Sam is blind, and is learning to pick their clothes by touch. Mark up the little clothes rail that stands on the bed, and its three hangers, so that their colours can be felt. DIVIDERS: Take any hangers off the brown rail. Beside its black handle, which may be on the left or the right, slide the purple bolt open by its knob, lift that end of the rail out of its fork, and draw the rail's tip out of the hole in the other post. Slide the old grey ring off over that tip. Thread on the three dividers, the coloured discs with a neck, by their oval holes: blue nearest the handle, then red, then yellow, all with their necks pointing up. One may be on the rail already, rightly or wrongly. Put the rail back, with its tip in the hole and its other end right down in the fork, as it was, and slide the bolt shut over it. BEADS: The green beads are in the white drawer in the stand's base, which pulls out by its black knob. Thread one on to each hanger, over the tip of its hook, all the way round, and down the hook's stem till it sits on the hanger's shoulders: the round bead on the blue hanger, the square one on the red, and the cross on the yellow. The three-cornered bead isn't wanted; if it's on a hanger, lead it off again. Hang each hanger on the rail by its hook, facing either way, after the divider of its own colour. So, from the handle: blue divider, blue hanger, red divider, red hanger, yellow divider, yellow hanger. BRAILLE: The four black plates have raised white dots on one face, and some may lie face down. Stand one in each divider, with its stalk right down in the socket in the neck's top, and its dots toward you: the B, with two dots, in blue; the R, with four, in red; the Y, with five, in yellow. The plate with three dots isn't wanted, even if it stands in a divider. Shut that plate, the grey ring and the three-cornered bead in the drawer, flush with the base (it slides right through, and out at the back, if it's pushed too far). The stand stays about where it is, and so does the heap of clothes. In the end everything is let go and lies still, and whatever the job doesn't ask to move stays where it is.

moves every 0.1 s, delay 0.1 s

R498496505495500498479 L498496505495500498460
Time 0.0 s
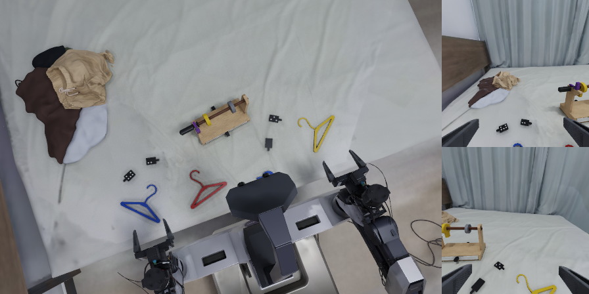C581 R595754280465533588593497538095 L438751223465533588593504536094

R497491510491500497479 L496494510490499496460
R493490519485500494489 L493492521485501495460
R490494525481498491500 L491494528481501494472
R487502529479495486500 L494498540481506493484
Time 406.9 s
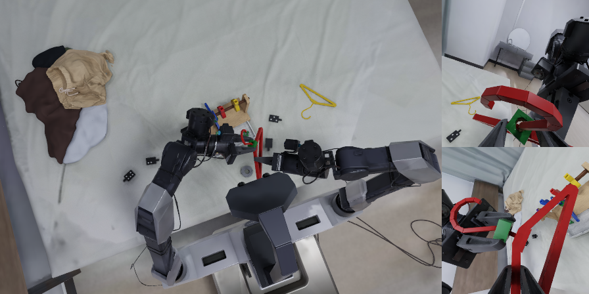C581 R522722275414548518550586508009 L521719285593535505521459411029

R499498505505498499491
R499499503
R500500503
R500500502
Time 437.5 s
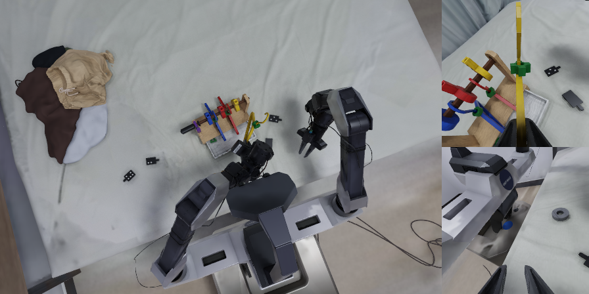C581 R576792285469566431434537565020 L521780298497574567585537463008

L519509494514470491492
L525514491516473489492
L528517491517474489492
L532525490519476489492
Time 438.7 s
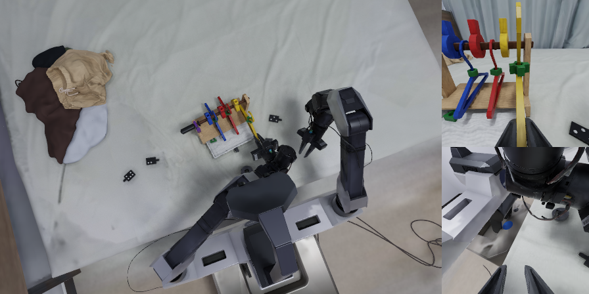C581 R576792285469566431434537565020 L531801309459544580589500545008

L496504504
hold
hold
hold
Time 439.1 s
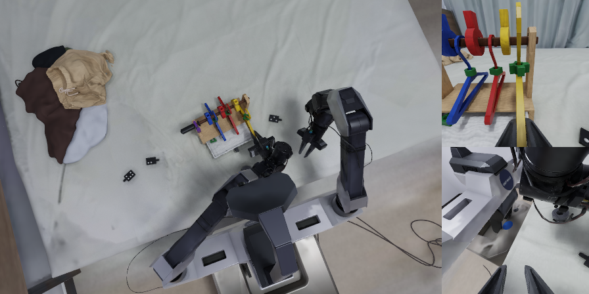C581 R576792285469566431434537565020 L529803311459544580589500546008

L498500507
L495500513
L490500520501499500492
L484503525
L484510523
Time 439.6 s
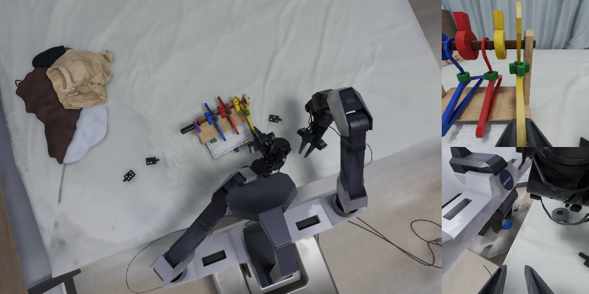C581 R576792285469566431434537565020 L528802317460544580589499545009

L486515520500499502492
L491518512
L494520505
L497517502
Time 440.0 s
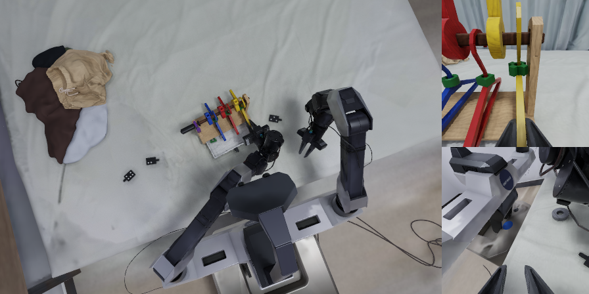C581 R576792285469566431434537565020 L524806324458543580589499546009

L498513502
L498507501
L498504501
L498501501
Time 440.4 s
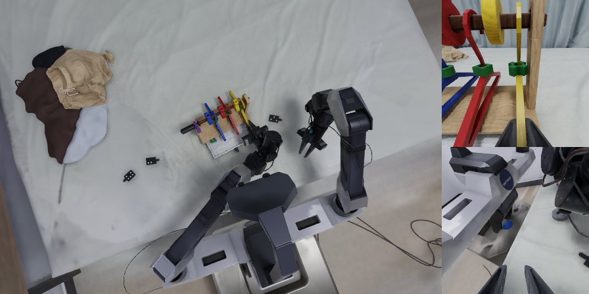C581 R576792285469566431434537565020 L524810324458543580589500546009

hold
hold
hold
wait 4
L500500500500500500518
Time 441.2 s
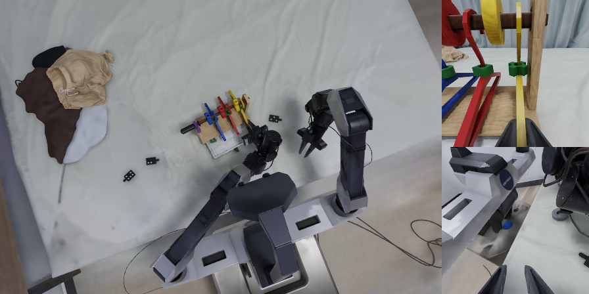C581 R576792285469566431434537565020 L523810325458543580589500546009

L500500500500500500518
L500500500500500500512
hold
hold
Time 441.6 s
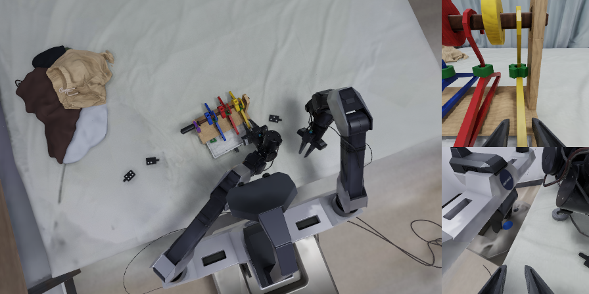C581 R576792285469566431434537565020 L523810325458543580589500546025

hold
L505495493
L509491485500500499500
L518482475497504497540
L527473469494509496540
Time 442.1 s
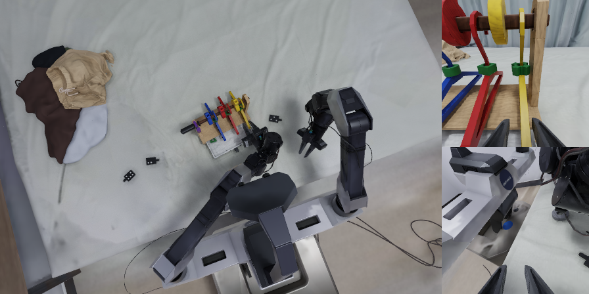C581 R576792285469566431434537565020 L524809321458544579589501546032

L527475461484516492528
L524483454475521488508
L507489444469517490500
L495493438468512490500
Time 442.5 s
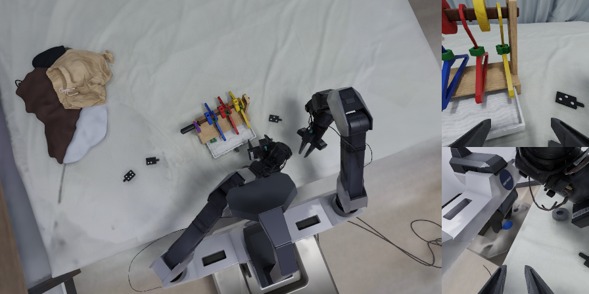C581 R576792285469566431434537565020 L534806303483570570597499524067

L486496435469507493500
L480496435470503495500
L481502446475502497500
L482509458481500499500
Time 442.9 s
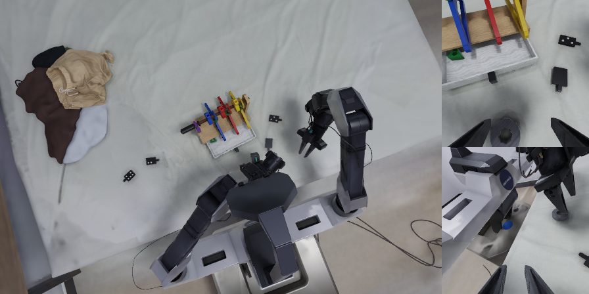C581 R576792285469566431434537565020 L528807277496594533599498516067

L489511479490499500500
L494511494497500501500
L499507500
L500504499
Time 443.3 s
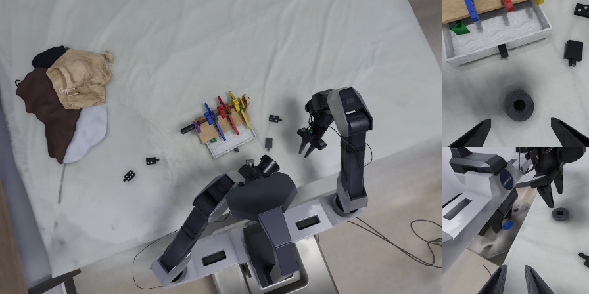C581 R576792285469566431434537565020 L525810269497598521599499517067

L500502498
L500502499
L500502499
L500502499
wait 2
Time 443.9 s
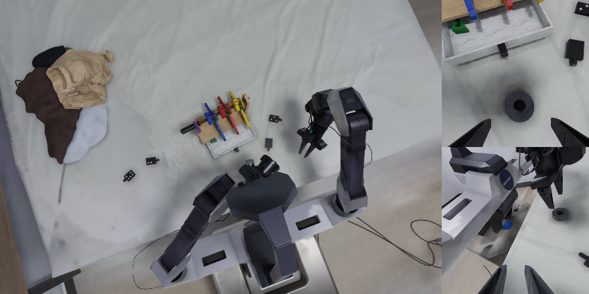C581 R576792285469566431434537565020 L525811269497598521599500517067

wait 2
L500507501
L499515503
L498525505
L497531506
L497528505
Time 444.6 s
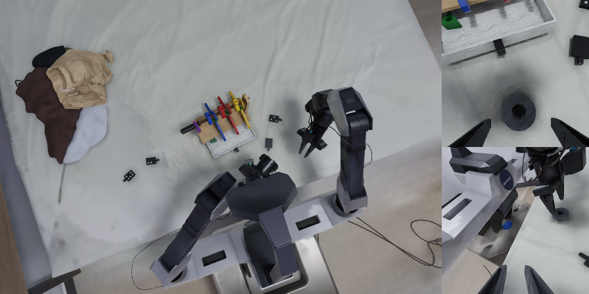C581 R576792285469566431434537565020 L525817271497598521599499516067

L498523504
L499515503
L500509503
L500504502500500499460
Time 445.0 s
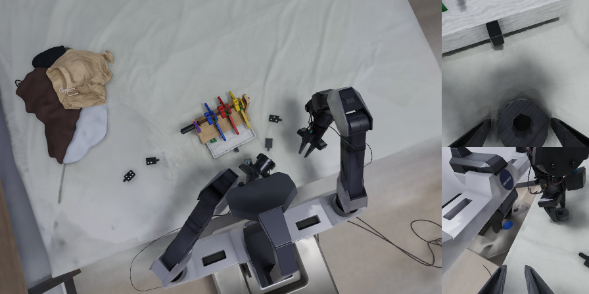C581 R576792285469566431434537565020 L524825272496598521599500516067

L501501502500500499460
L500500502500499500460
L500500501500499500460
L499500500500500500460
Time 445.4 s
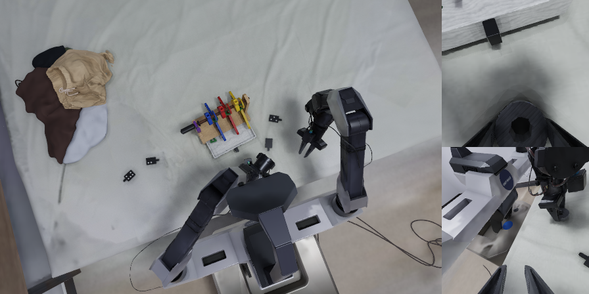C581 R576792285469566431434537565020 L525826272497598521599499516049

L499500500500500500460
hold
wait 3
R495505506504493501527 L495485506500501500490
R490510511509486502527 L491471511500502500490
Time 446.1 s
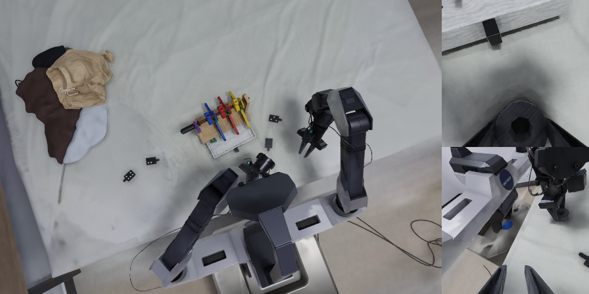C581 R576793286470567432433536565026 L524826272497598520599500516049

R481515518515478504515 L477461525501505499490
R475519523518473505500 L466459537502508498490
R467519526519472506500 L453466544503507499490
R463518525519472507500 L448473544503507500490
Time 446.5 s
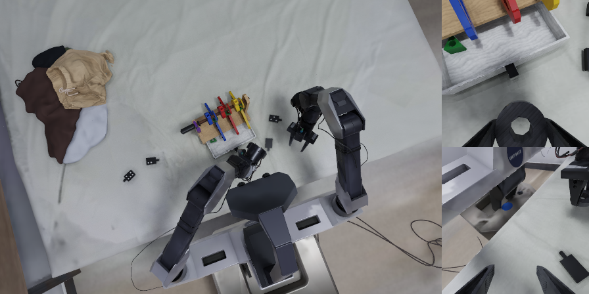C581 R569798294486580442414520547046 L515814282500598521600499505049

R457518523520472507500 L452489538503505500490
R453518522520473507500 L457502534503504500490
R461522511514479505500 L475508519
R472526502509487503500 L490509505
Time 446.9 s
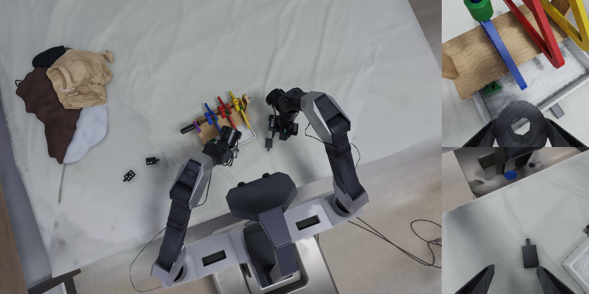C581 R554805305496593464401502516046 L497810296501597524600500496049

R487521496503494501500 L502506498
R496513494 L503503498
R500506495 L503501498
R500503497 L503500498
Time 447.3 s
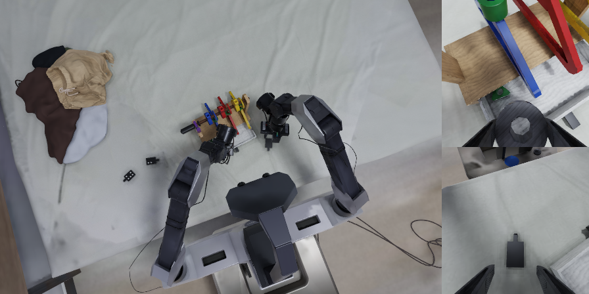C581 R549811305497595469400500508046 L496812297501597524600500497049

R499502497 L503500498
R499502497 L503500498
R499502497 L502500499
R499502497
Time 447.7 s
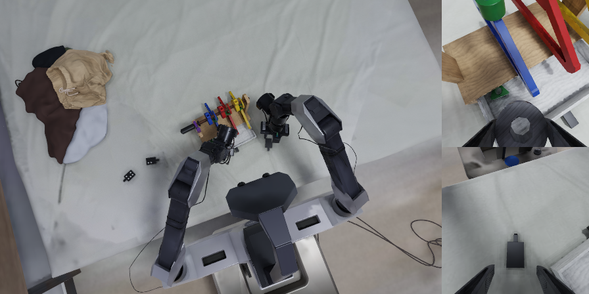C581 R549811305497595469400500508046 L496812297501597524600500496049

R500502498
hold
hold
hold
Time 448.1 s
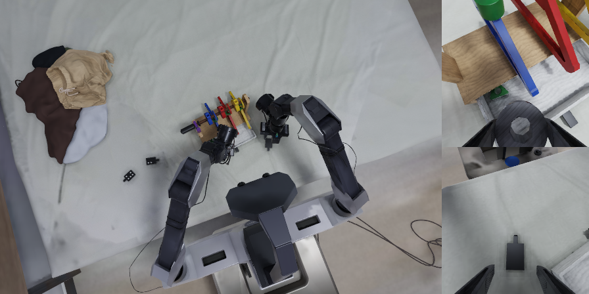C581 R549812305497595469400500508046 L496812297501597524600500496049

hold
L499505502498500500490
L498509504497500500490
L496517506
L495523505498499501490
L496523503
